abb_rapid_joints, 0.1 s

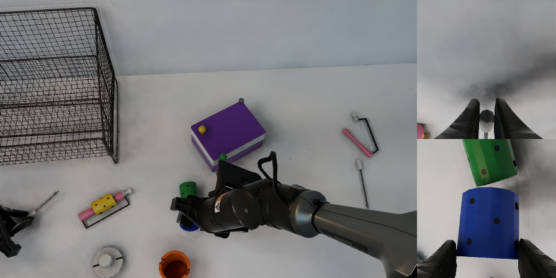R joints 46 100 -51 27 19 34, 246 7 64, 19 45 -87, -18 -86 -48, 43. L joints 36 104 -36 -65 41 -43, 279 344 23, 40 -41 -82, 72 70 0, 9. Camera 10 -6 783, 49 -3 -87, -6 -100 0
T_ROB_R: MoveAbsJ [45.6,100.4,-51.2,27.0,19.1,34.4], vmax, fine, tool0;
T_ROB_R: g_MoveTo 42.8;
T_ROB_L: MoveAbsJ [36.2,103.6,-35.6,-64.6,40.6,-43.1], vmax, fine, tool0;
T_ROB_L: g_MoveTo 8.9;

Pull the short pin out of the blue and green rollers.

T_ROB_R: MoveAbsJ [45.7,100.1,-51.1,27.0,18.9,33.8], vmax, fine, tool0;
T_ROB_R: g_MoveTo 31.9;
T_ROB_L: MoveAbsJ [36.1,104.5,-35.7,-65.2,39.5,-42.8], vmax, fine, tool0;
T_ROB_L: g_MoveTo 20.0;
